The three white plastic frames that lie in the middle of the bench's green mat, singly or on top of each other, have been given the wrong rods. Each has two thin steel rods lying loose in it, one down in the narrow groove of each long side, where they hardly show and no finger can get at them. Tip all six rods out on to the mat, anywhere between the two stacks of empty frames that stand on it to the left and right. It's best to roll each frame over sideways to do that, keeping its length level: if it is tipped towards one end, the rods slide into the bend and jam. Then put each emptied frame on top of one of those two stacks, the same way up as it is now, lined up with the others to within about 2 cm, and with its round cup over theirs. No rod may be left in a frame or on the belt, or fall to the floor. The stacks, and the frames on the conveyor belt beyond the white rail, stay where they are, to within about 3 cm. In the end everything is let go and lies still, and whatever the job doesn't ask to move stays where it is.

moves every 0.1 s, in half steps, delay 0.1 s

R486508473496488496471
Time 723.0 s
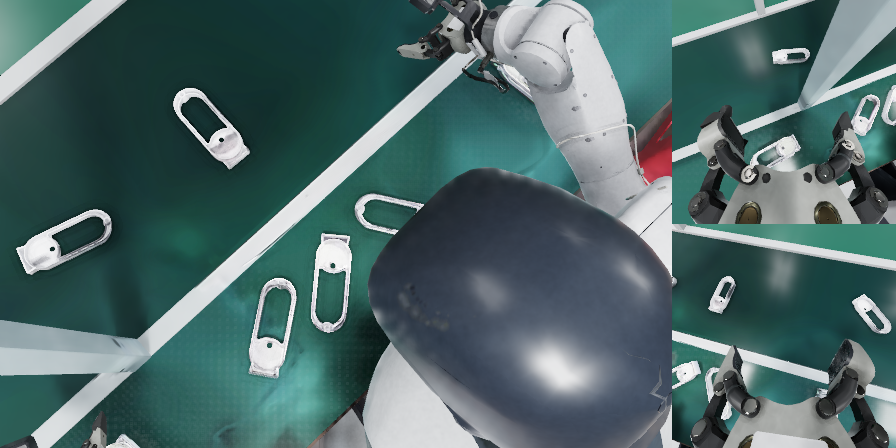C579 R535784386432559545555500583121e612775294 L406778232470557577593498538121e497764163

R473516443495476489471
R458526414493464483481
R449532395492456481500
R446534389494452479500e533482535
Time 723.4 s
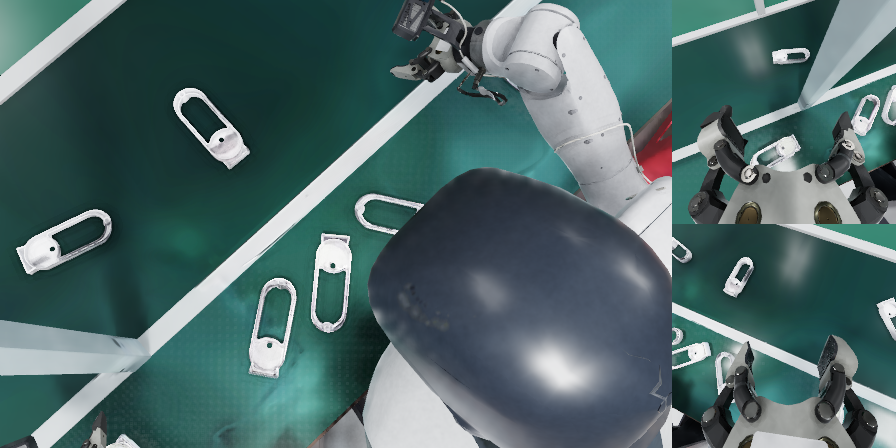C579 R528789370431568525534500594092e615774296 L406778232470557577593498538121e497764163

R448532391498452480500e534476549
R452536389500452478500
R450536389500452478500
R446532389502454480500e487482559
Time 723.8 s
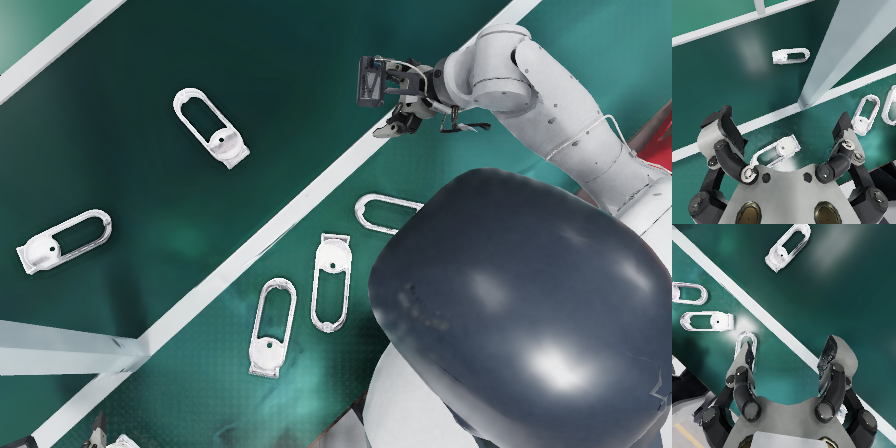C579 R517796347438578501500500600092e616771304 L406778232470557577593498538121e497764163

R446532391504454480500e480480564
R451538393506452480500
R447538393506452482500
R444536390507454485500e430496536
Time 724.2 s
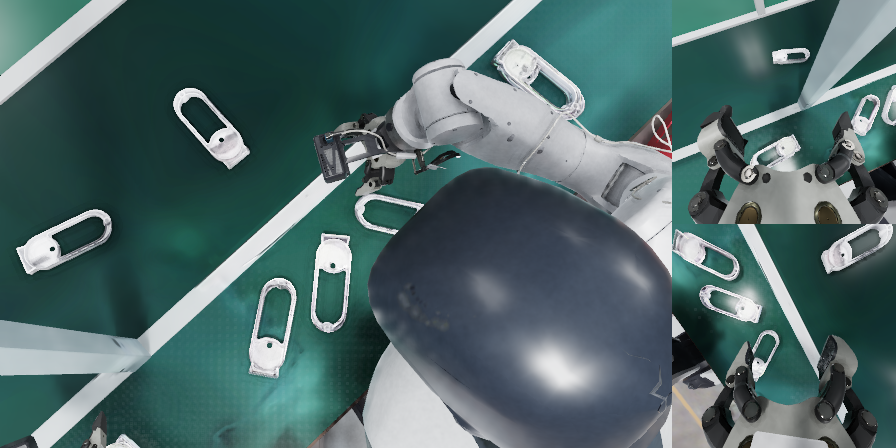C579 R506804325452586485467499595092e608769313 L406778232470557577593498538121e497764163

R442534388507454487500e424492537
R448536391512452483500
R446536391514452483500
R442532384513452485500e386482516
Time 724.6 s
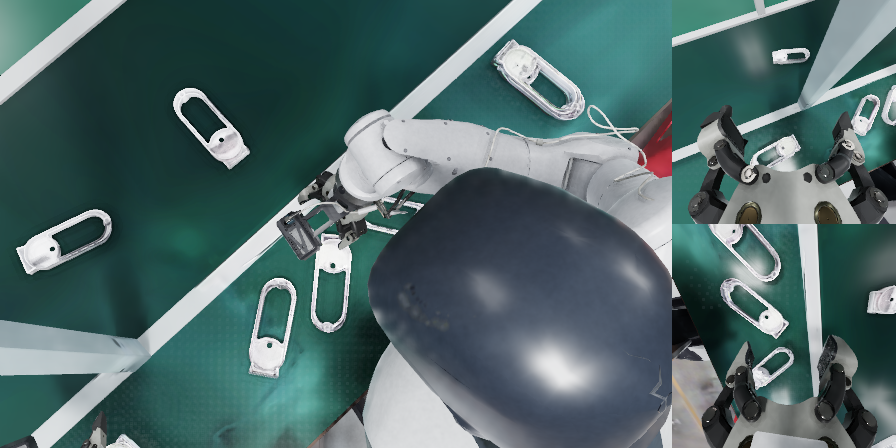C579 R496812302469593478438498578092e591768317 L406778232470557577593498538121e497764163

R444534388516452483500e378466521
R443534394522452484500
R441532392523452486500
R444530388523450488500
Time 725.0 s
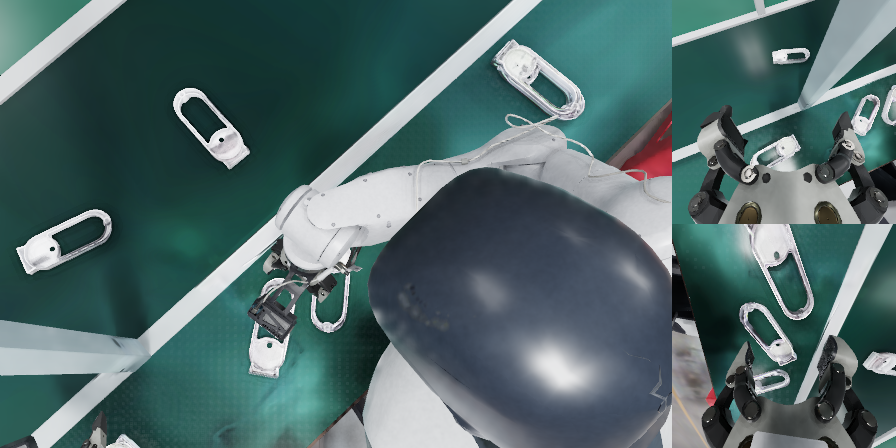C579 R485820280488598483415499553092e567763315 L406778232470557577593498538121e497764163

R444530390523450488500e370452430
R451526403521460492500e390450426
R457520420520466496500
R471514445514476497500
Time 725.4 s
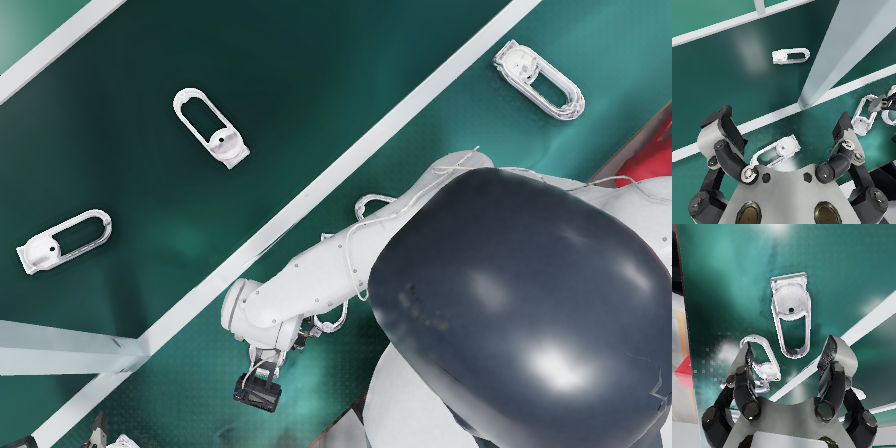C579 R475826261497600496403499526092e546756303 L406778232470557577593498538121e497764163

R480506460508484499500
R489502483506492499500e473472488
R497500492e484478503
R495498508
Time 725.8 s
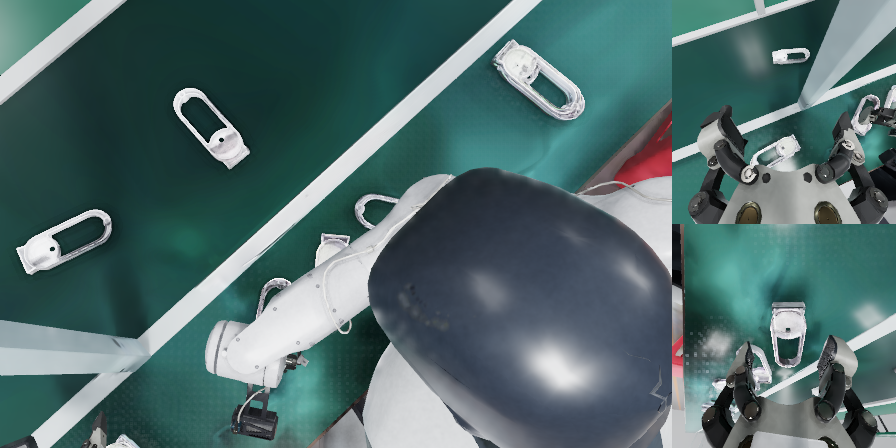C579 R473827256499600500402499519092e540751296 L406778232470557577593498538121e497764163

hold
hold
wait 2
R500528500
R500556502498502502500
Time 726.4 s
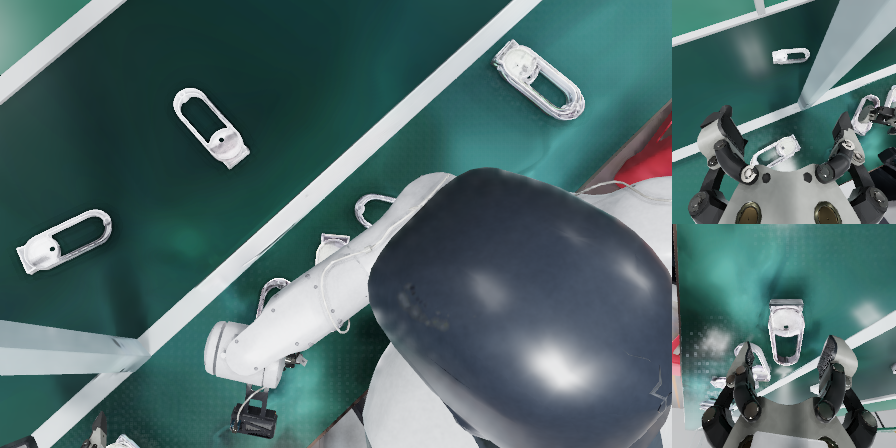C579 R472829256498600500402498519092e539751296 L406778232470557577593498538121e497764163

R506558505
R506546503e493494489
R502530498e489488491
R499520506
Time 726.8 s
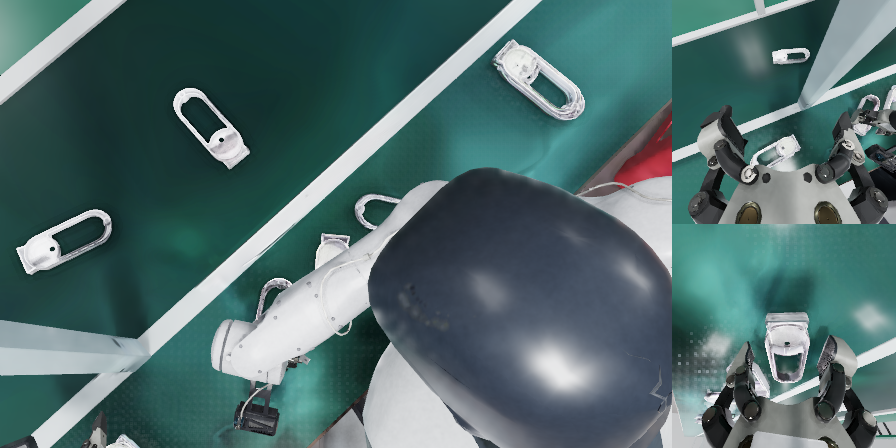C579 R473839256498600499402498520092e539751294 L406778232470557577593498538121e497764163

R500510502502500500460
R500504500502500500460
R500502498500500500465
R500502500500500500483
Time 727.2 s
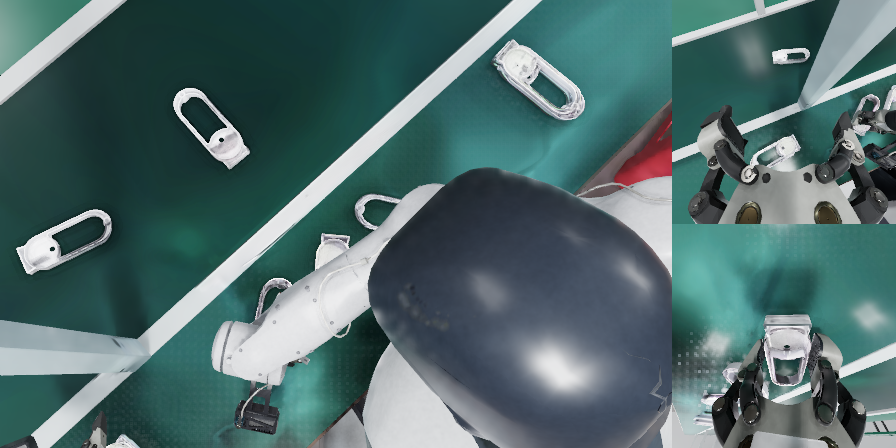C579 R473840256498600500402498520061e538751293 L406778232470557577593498538121e497764163

R502502500500500500484
R502502500500500500484
R502466500
R502430500
R494446499
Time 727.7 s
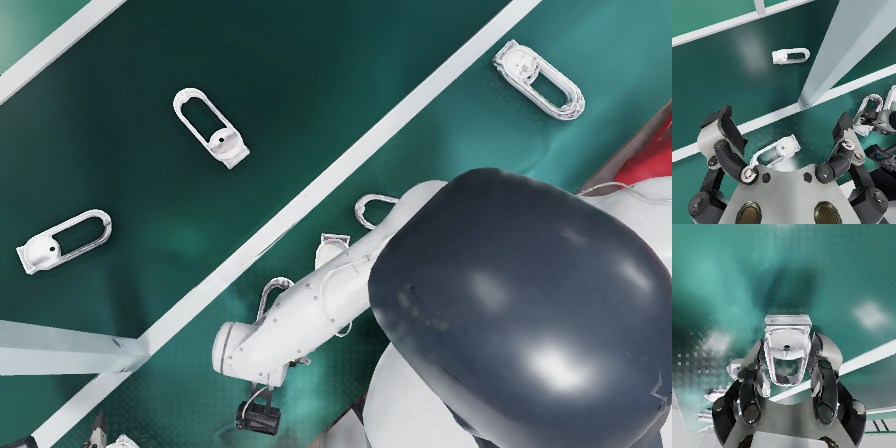C579 R474833256499600500402499520061e538750295 L406778232470557577593498538121e497764163

R494482501
R500500504
hold
hold
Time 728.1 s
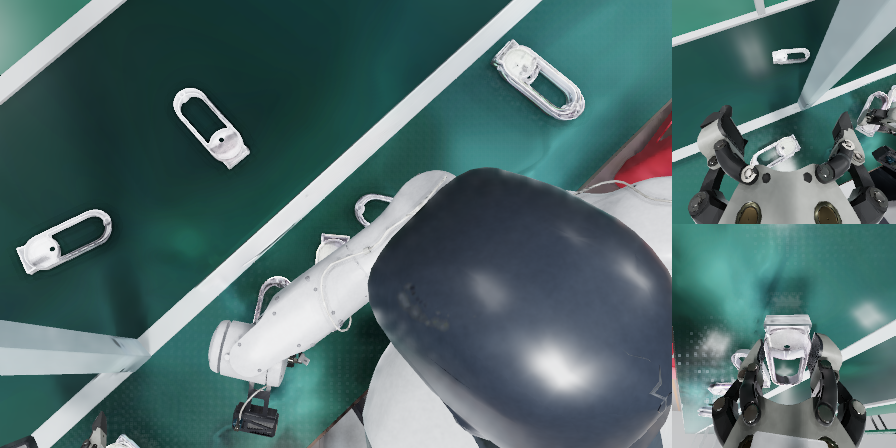C579 R473831256498600499402498520061e539750299 L406778232470557577593498538121e497764163

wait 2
R500496500501490512490
R502492498504478524490
R511490495503466536490
R513488493502460544490
R517488491498460548490e545496582
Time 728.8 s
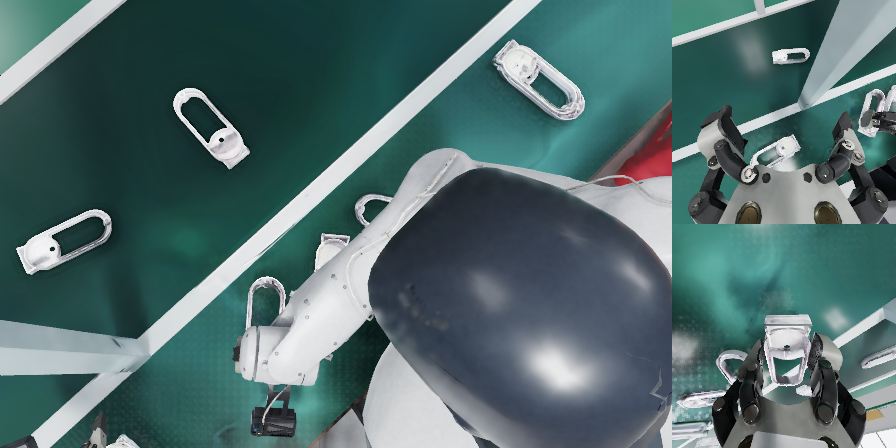C579 R472828255471596498404471498061e545751309 L406778232470557577593498538121e497764163

R517490489496460548490
R517490493494458546490
R517490489490460545490
R515490489486462545490
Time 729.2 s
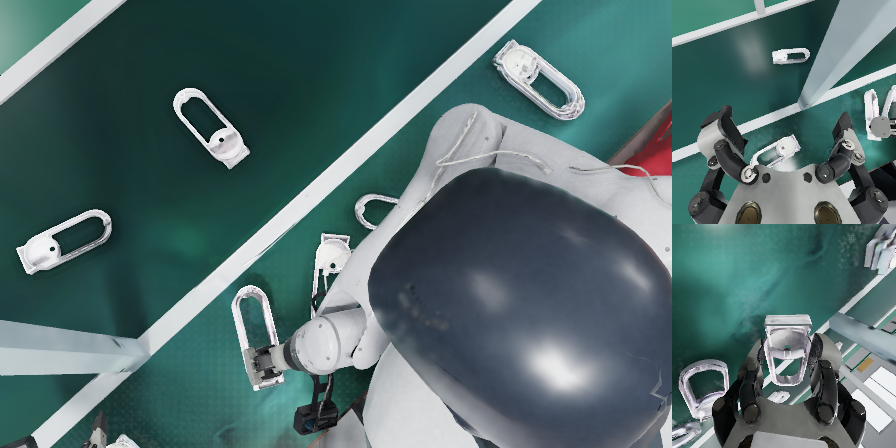C579 R473823251441578479426437476061e553749323 L406778232470557577593498538121e497764163

R515492485482462543490
R512492481478464542490
R510492477476468542490e535516511
R502492460472474544490e528538484
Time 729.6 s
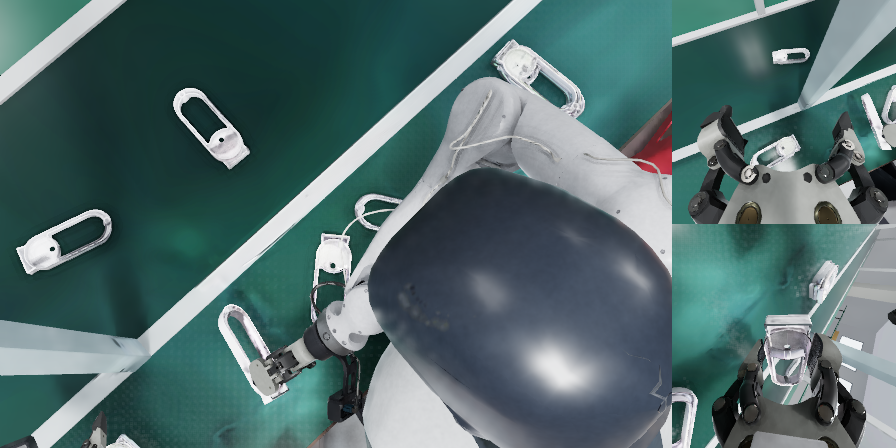C579 R474818245428548450461412473061e560749328 L406778232470557577593498538121e497764163

R495492443466478543490
R492490435466482539490
R490484437467488537490
R492474455469492533490
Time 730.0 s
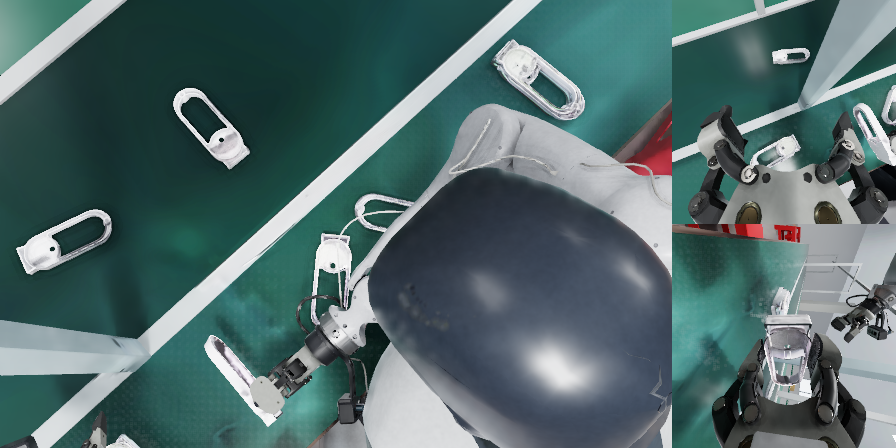C579 R472813234426508433494400495061e562758321 L406778232470557577593498538121e497764163

R497468472471496532490
R497454488473500530490
R501444492473500528490e520534456
R500432496473500528490e522532458
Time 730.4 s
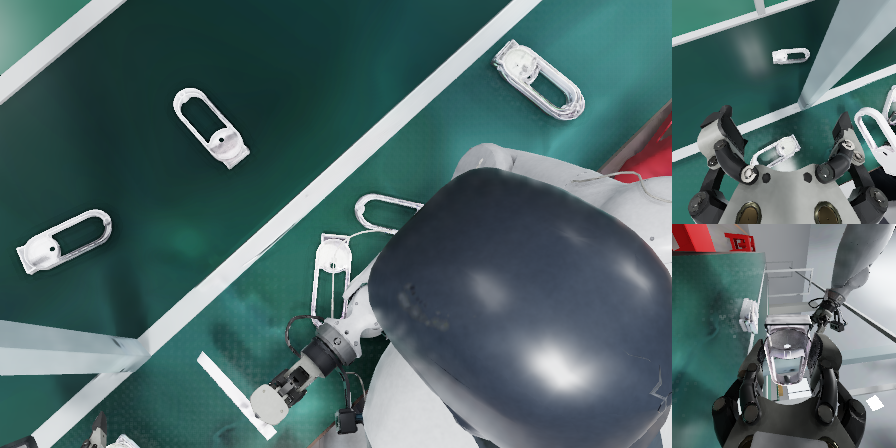C579 R472803230430477432517403516061e563765309 L406778232470557577593498538121e497764163

R496430502471502528490
R498436498476502524490
R494446503478504518490
R496462504483504511490
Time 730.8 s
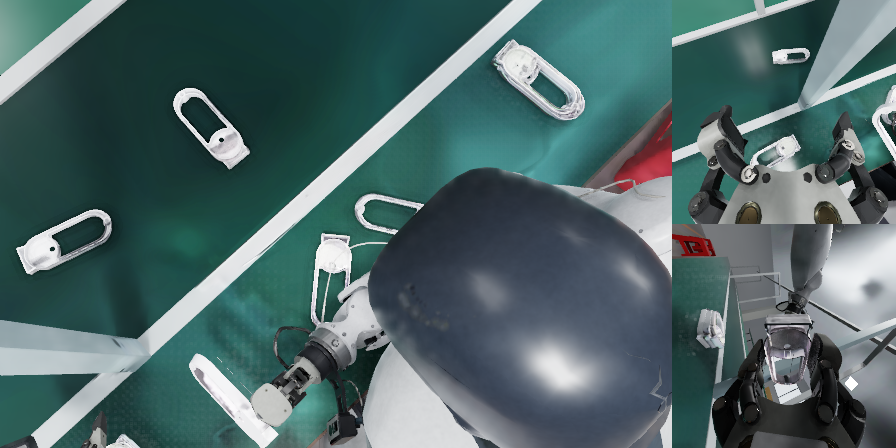C579 R473789230438454437534411531061e569772299 L406778232470557577593498538121e497764163

R493474505487506507490
R500488498494502503490
hold
hold
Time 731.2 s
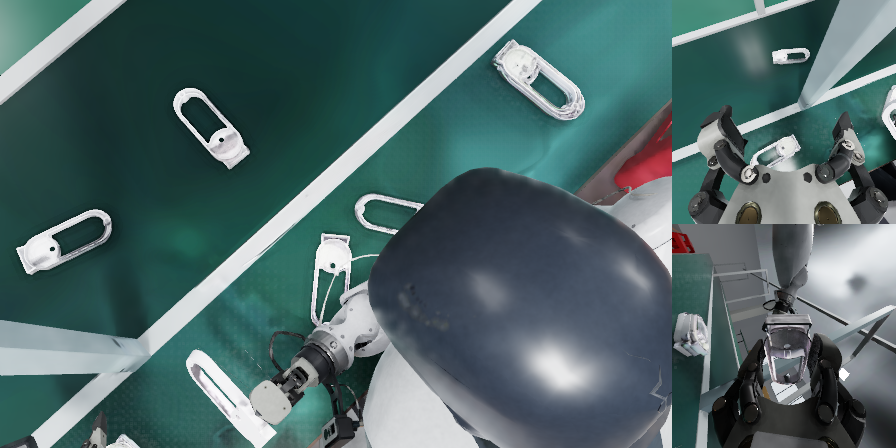C579 R472786231437449441537414535061e573775292 L406778232470557577593498538121e497764163

hold
hold
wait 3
R511502529507508493490
R523502558511516487490
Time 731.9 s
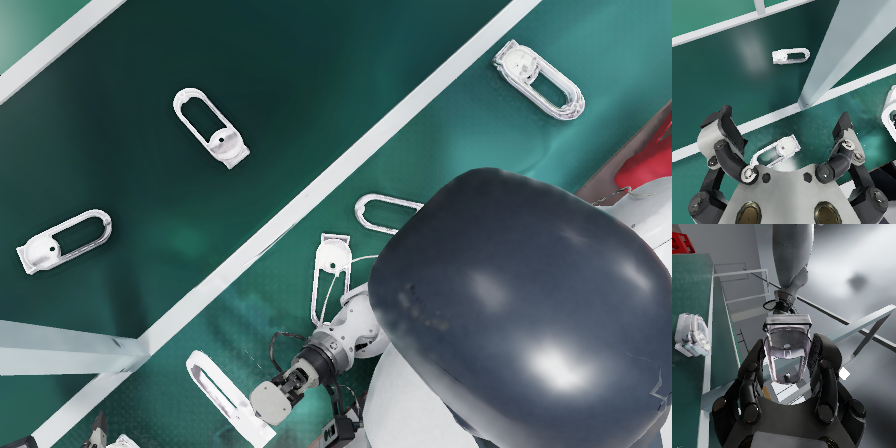C579 R472786231435452441536413533061e578775295 L406778232470557577593498538121e497764163

R543504598516526479490
R552506617518532474490e647490565
R561504626517534471490e648476556
R561506626513536469490
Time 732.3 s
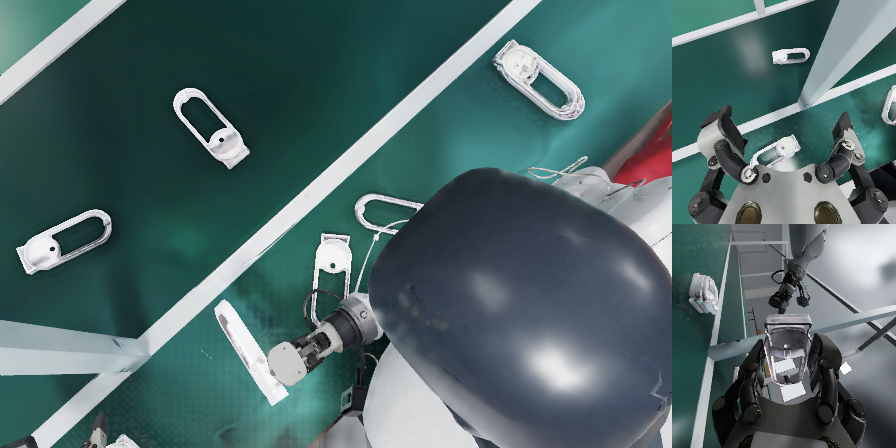C579 R480787253416472453524404515061e600773307 L406778232470557577593498538121e497764163

R561506620511536469490
R562508618509536469490
R566510614503536468490
R566510614501536468490
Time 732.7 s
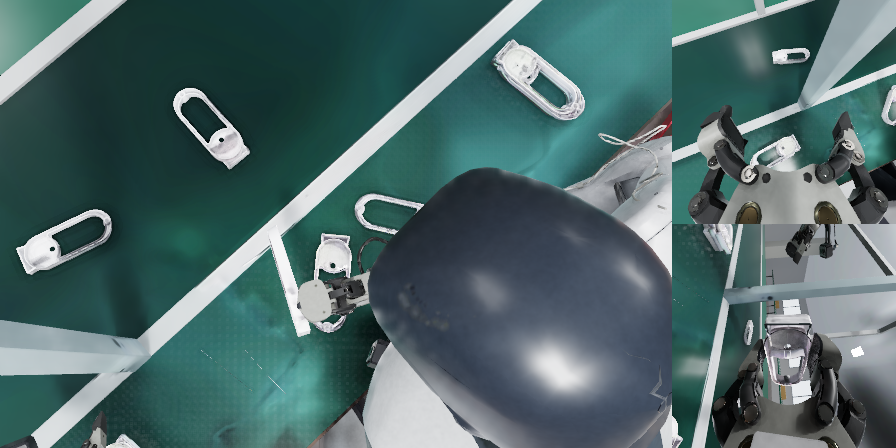C579 R491789277403495477503400506061e622763315 L406778232470557577593498538121e497764163

R568514611497538468490
R568514611493538467490
R571520605489540469490
R573520605486542473490
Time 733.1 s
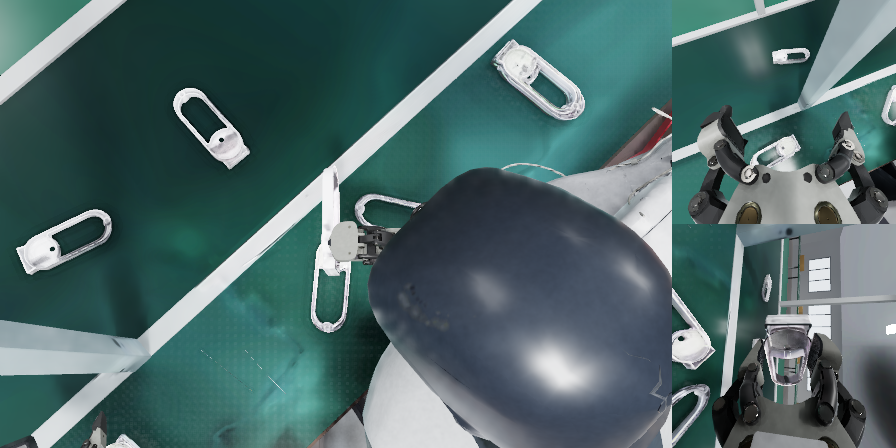C579 R505793301402518506482403514061e635751319 L406778232470557577593498538121e497764163

R578528597480542476490
R580530596478544480490
R582534594476548482490
R584532592475550484490
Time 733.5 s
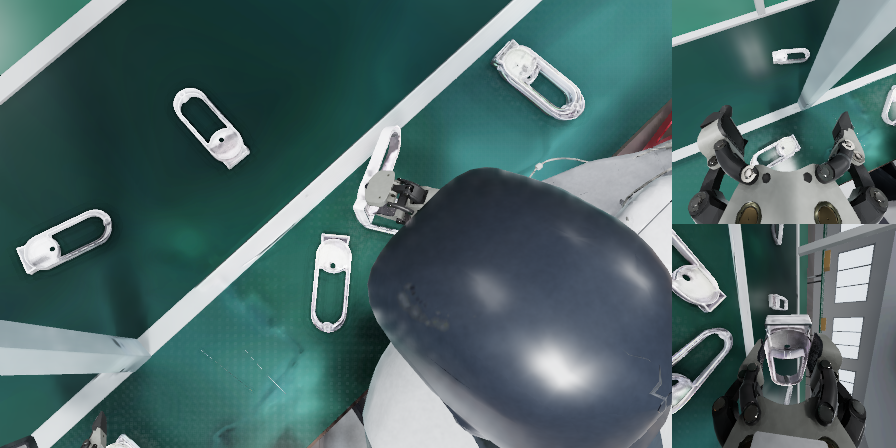C579 R521799322413537533477411538061e642741322 L406778232470557577593498538121e497764163

R584528590476550482490
R584526590476550480490
R582518588476550480490
R580516588476548480490
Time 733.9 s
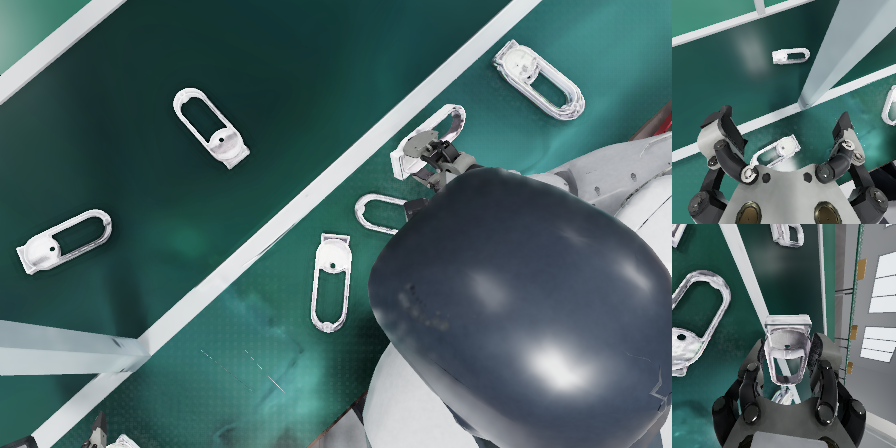C579 R539806340437557553484424563061e645733325 L406778232470557577593498538121e497764163

R575510583476546480490
R573506585474548480490
R567500580474546482490
R565498582474546482490e499476510
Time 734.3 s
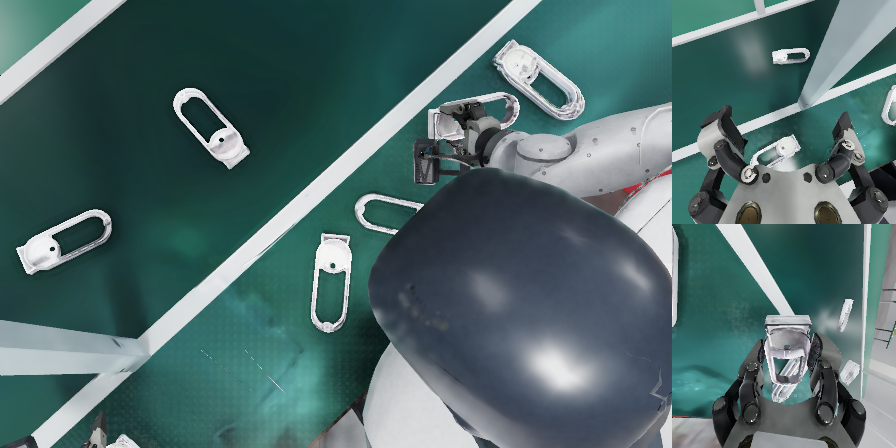C579 R555810355467577554499442582061e645726329 L406778232470557577593498538121e497764163

R565498578471546483490e499484508
R563498576469546487490
R564502574467546489490
R561502576466548493490
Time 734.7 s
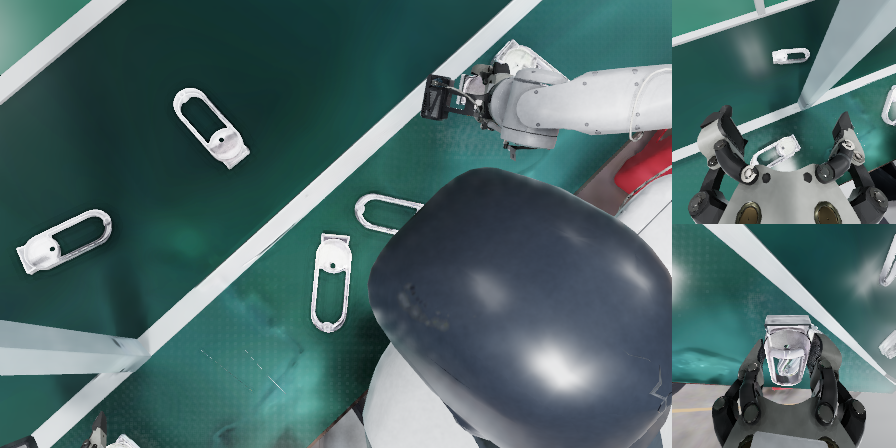C579 R569812369493592539523464590061e644724331 L406778232470557577593498538121e497764163

R558508572466550497490
R558514572466550501490
R549520561470544503490
R543524554476540504490
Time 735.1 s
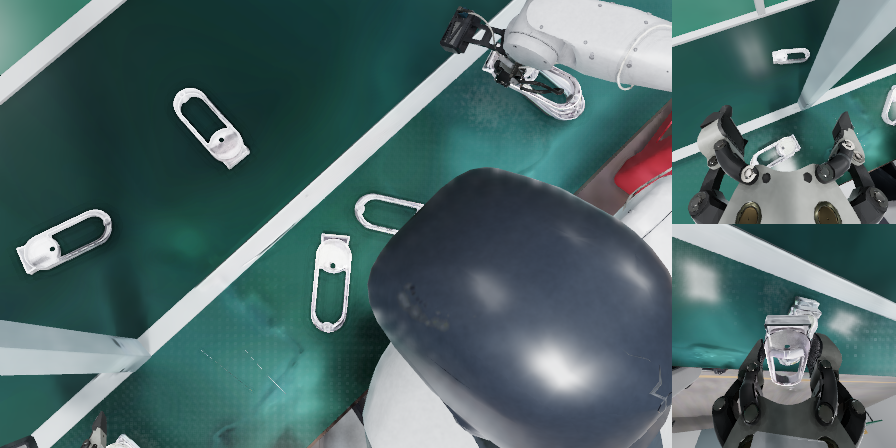C579 R582815381503599515552486584060e641729331 L406778232470557577593498538121e497764163

R531530537479532506490
R523534530485524507490
R513530517492514503490
R505526507494508501490
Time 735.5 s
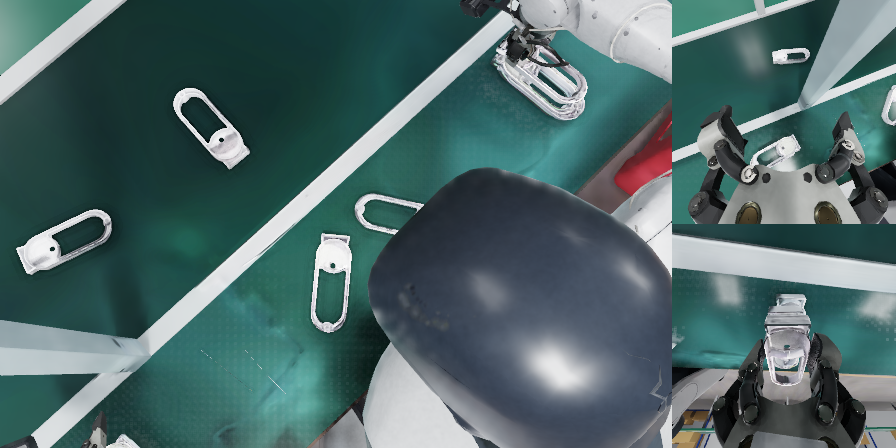C579 R587822387501600503567497575060e637735331 L406778232470557577593498538121e497764163

R500518500e493496507
R502512500e497488510
R506504505
R504500502
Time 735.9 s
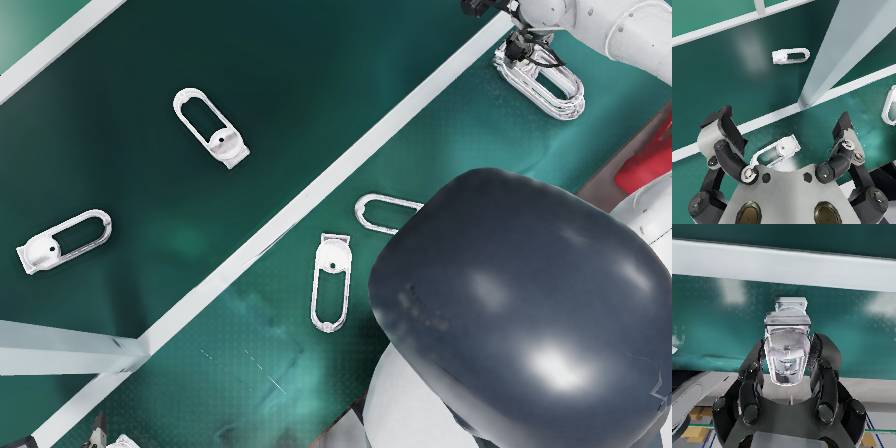C579 R587825387501600501568498574060e636736332 L406778232470557577593498538121e497764163

hold
hold
R502498500500500500533
R500500500500500500533
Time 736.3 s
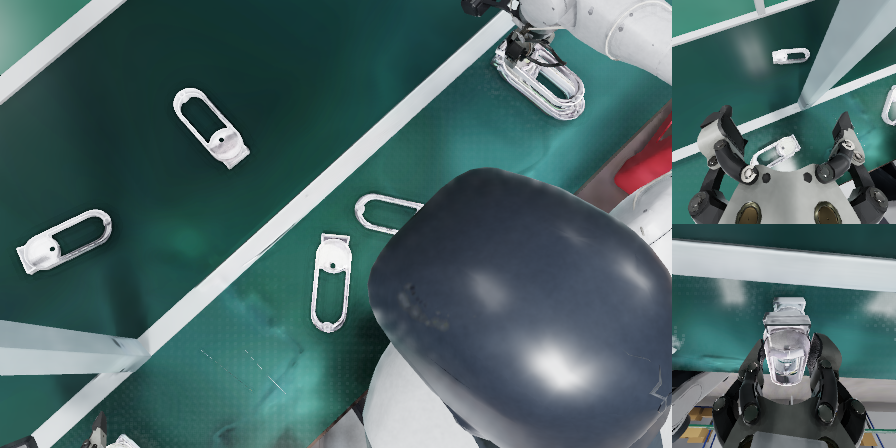C579 R587824388501600501568498574068e636736332 L406778232470557577593498538121e497764163

R500500500500500500524
R500500500500500500506
hold
hold
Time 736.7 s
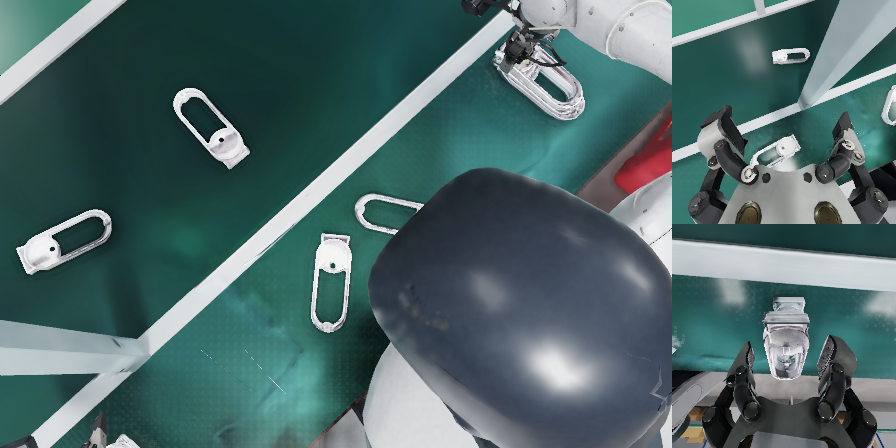C579 R587824388501600501568498574091e637734333 L406778232470557577593498538121e497764163

hold
R495472493500496500500
R487442487500492500500
R463438463502470500500
R439450436502450500500
R425480417500440498500
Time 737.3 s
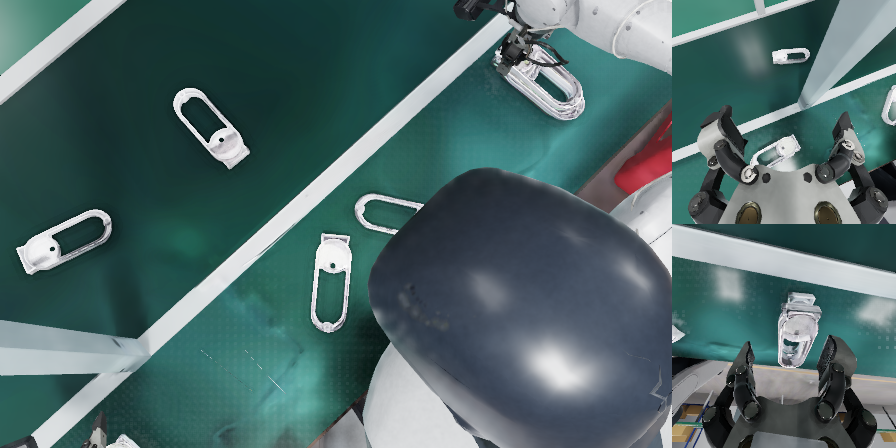C579 R579814380500600502552498586091e638731333 L406778232470557577593498538121e497764163

R421502415500440500500
R414516410498440502500e473532508
R414518410498440500500e463536509
R414516412500440500500
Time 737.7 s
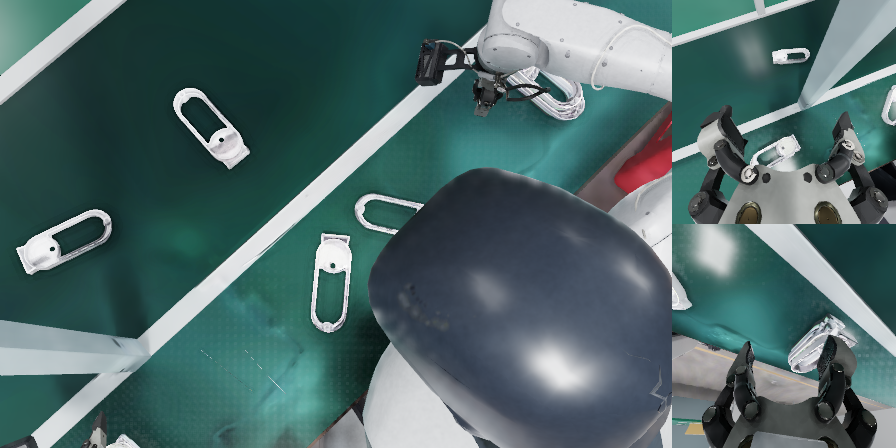C579 R564816363501600502510498599091e633736334 L406778232470557577593498538121e497764163

R409516413500440502500
R410520411498438502500
R410520409498438502500e435540510
R412518410498440502500e430532514
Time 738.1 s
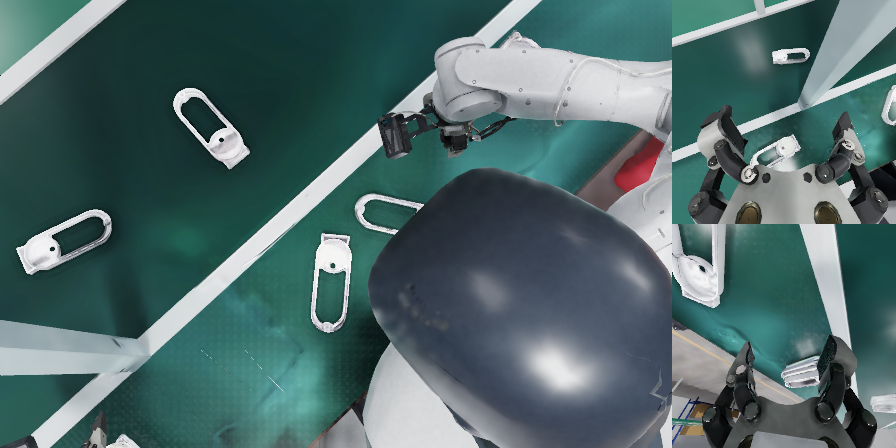C579 R547820346500600502466498594091e622746334 L406778232470557577593498538121e497764163

R413516416498440502500
R411516414498440502500
R412516412500440502500
R410514409500440500500e403518505
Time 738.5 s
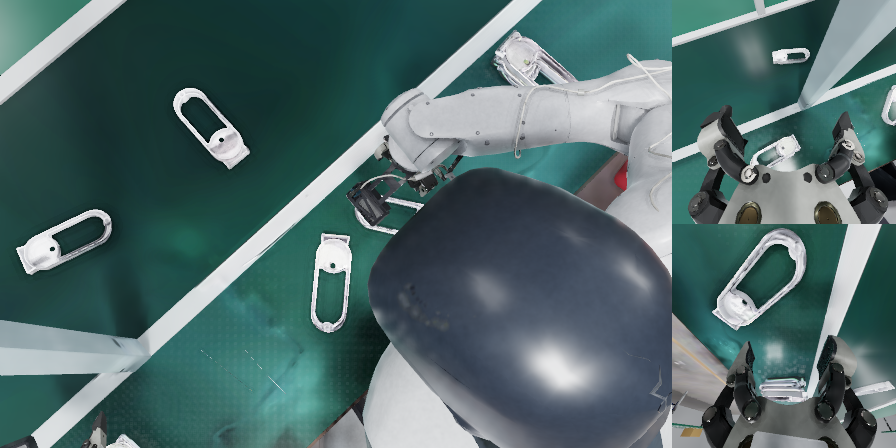C579 R529824329499600501429498571091e607752335 L406778232470557577593498538121e497764163

R410512409500440500500e395508507
R409508415500438502500
R411510414500440502500
R425508423500450500500
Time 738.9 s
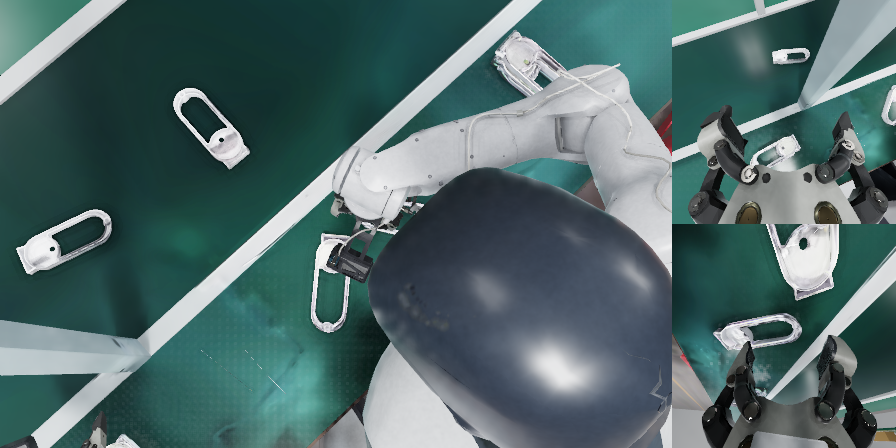C579 R512826311499600501406498533091e588755334 L406778232470557577593498538121e497764163

R436506432500458500500e412486492
R454504456500470500500e431474504
R468500479502480500500
R482500494502490500500
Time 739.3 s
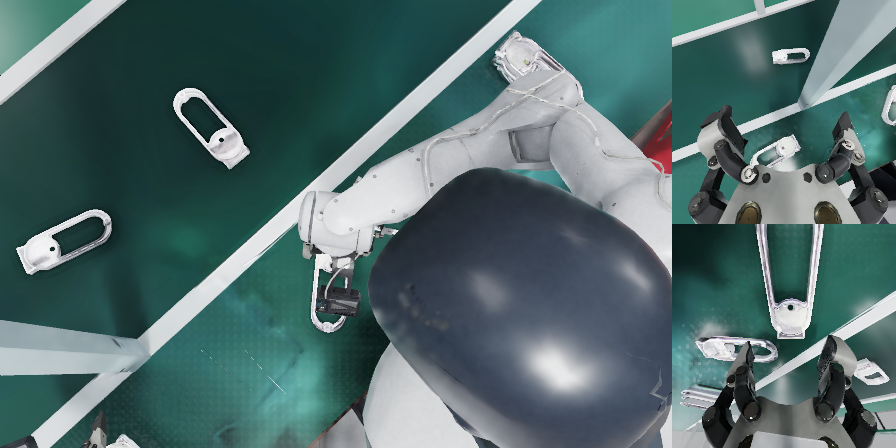C579 R502828300499600500401499511091e575754333 L406778232470557577593498538121e497764163

R494500497
hold
hold
R500526502
R500552502500502502500
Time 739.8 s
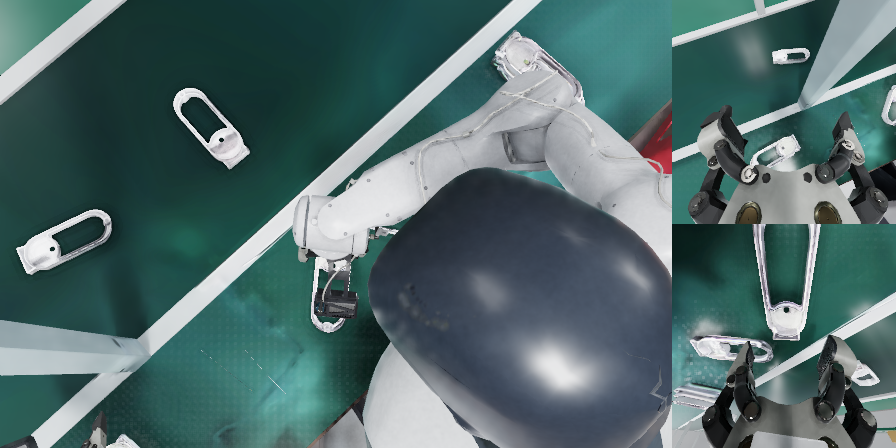C579 R501829301498600500400498509091e573754332 L406778232470557577593498538121e497764163

R504556496
R504546496e486492503
R500532498e477478512
R499520510
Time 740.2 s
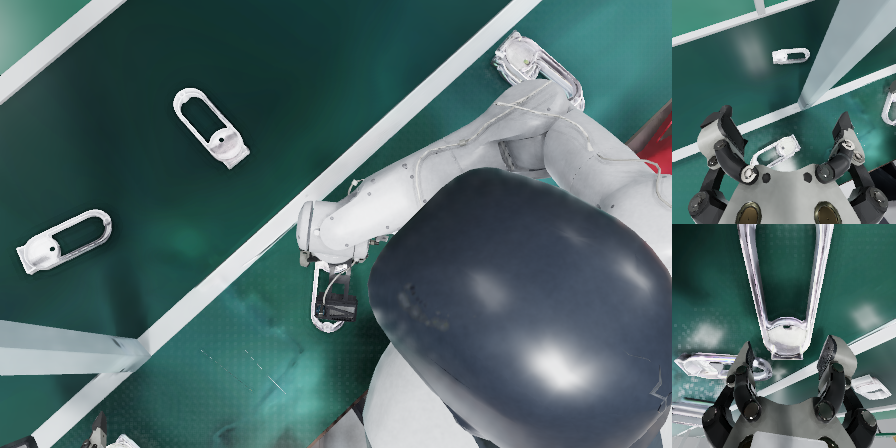C579 R502839300498600499401498511091e573755330 L406778232470557577593498538121e497764163

R498510504502500500460
R500504500500500500460e492494503
R500502498500500500465e494494503
R500500502502500498483
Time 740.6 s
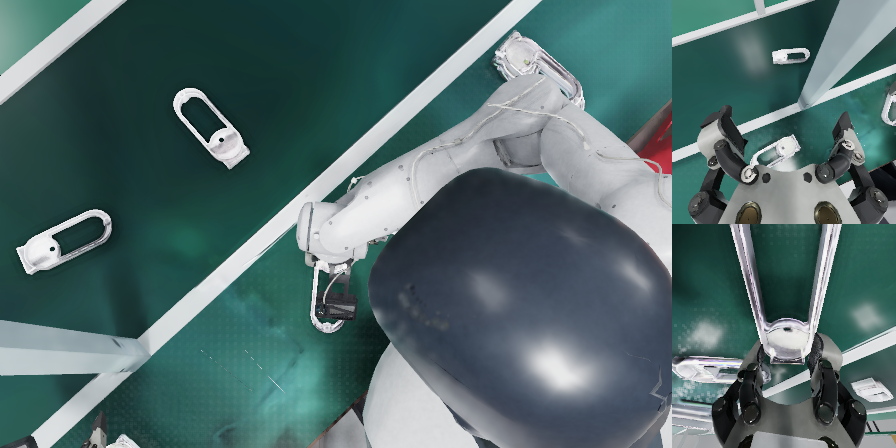C579 R502840300498600499401498510062e571753331 L406778232470557577593498538121e497764163

R500500500500500498483
R500500500500500500483
R500464502
R500430500
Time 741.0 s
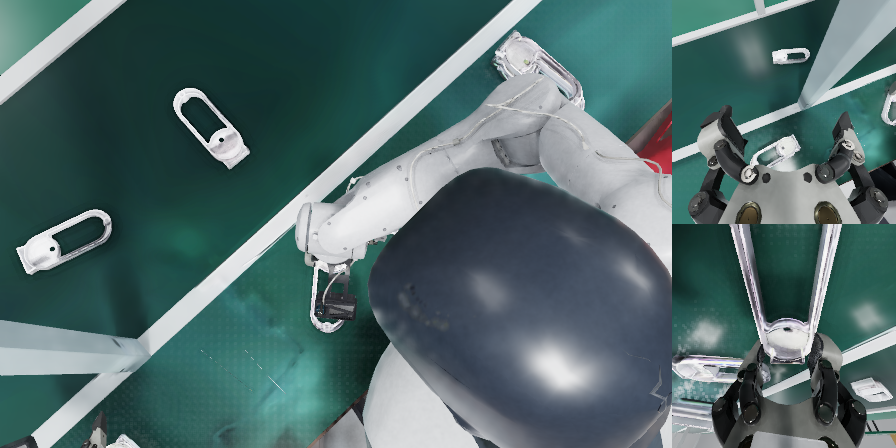C579 R503838300499600499401499511062e571752332 L406778232470557577593498538121e497764163

R492446503
R493482505e493480513
Re493486509
hold
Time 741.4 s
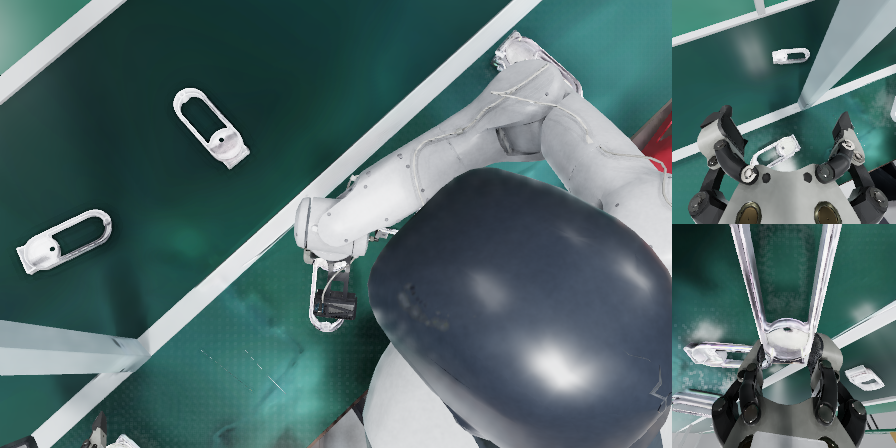C579 R502832300498600500401498511062e571749335 L406778232470557577593498538121e497764163

hold
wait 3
R493494491501492514490
R484488482501484528490
R479482468498474540490e536486525
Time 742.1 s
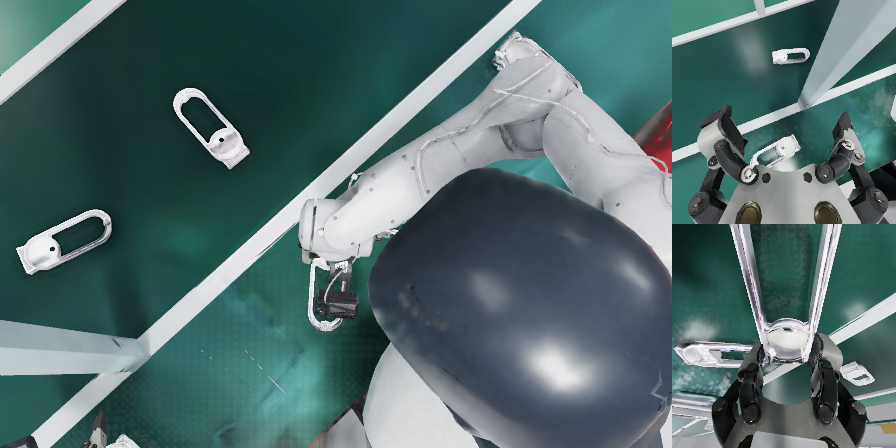C579 R499830299488599501401487504062e573748337 L406778232470557577593498538121e497764163

R473478463498470548490e539476530
R475478466497466550490
R475480464494468550490
R475482464488468549490
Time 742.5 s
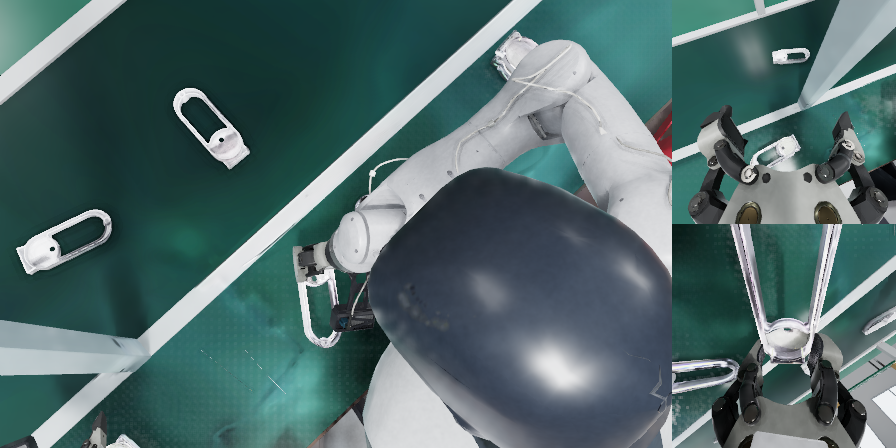C579 R491825291451587491415451484062e581745341 L406778232470557577593498538121e497764163

R471482461486468549490
R469484463486470547490
R465486463482470545490
R459490460478470544490
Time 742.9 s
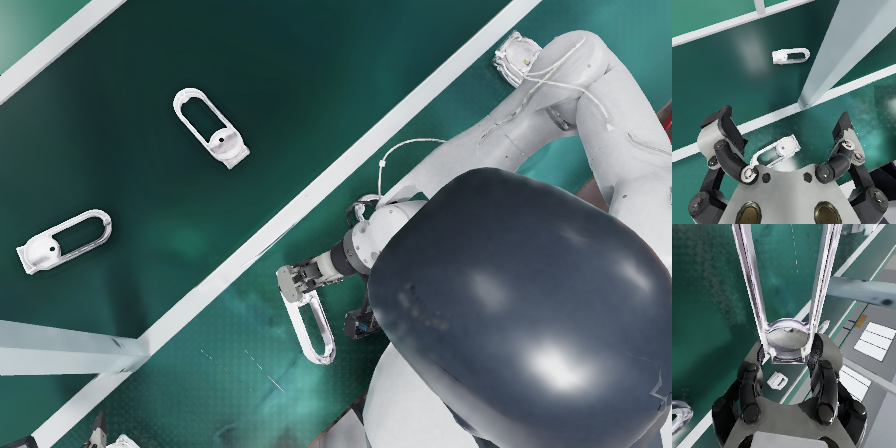C579 R483819281428560466445420475062e585745342 L406778232470557577593498538121e497764163

R452494455478470544490
R437498440474472544490
R422498431470474543490
R426492435470478539490
